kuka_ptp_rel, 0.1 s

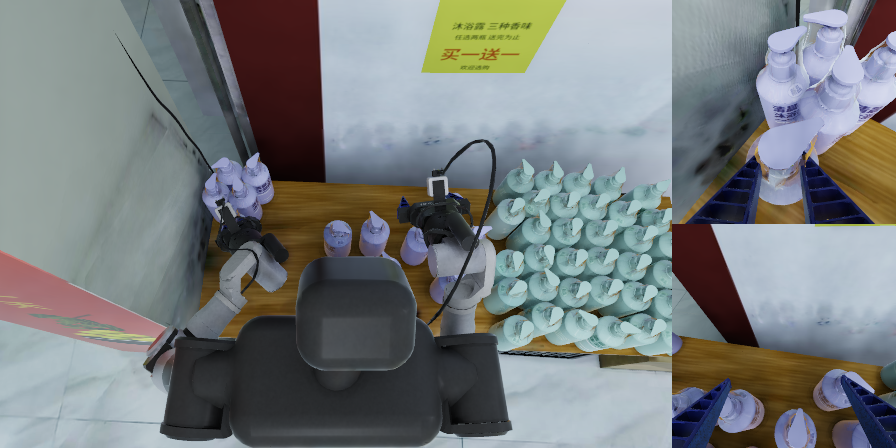R joints -11 -8 -7 -137 -15 88 -92, 438 -224 354, 79 12 -60, 15 -99 -1, 103. L joints -14 27 -32 -106 -22 80 14, 433 284 191, 66 42 -62, 53 -85 -1, 33. Camera -40 3 1474, 34 -1 -94, -1 -100 0

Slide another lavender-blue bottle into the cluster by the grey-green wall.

L: PTP_REL {A1 -0.68, A2 -0.40, A3 0.35, A4 0.72, A5 0.35, A6 0.71, A7 0.16}
L: GRIP(0.0)
